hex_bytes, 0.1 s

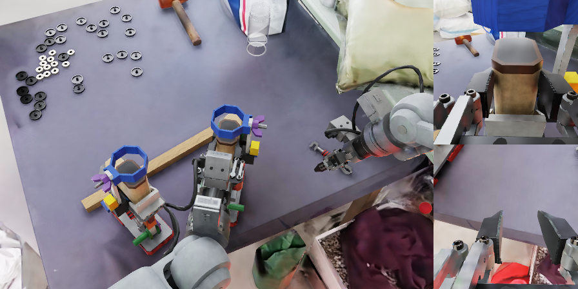R 251 920 539, -38 90 19, 81 22 55, 37. L 21 772 512, 17 18 97, 98 0 -18, 42. Camera 1030, 0 84 55, 100 0 0

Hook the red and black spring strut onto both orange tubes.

8088698377587BC7809F6800800800800800800B5D
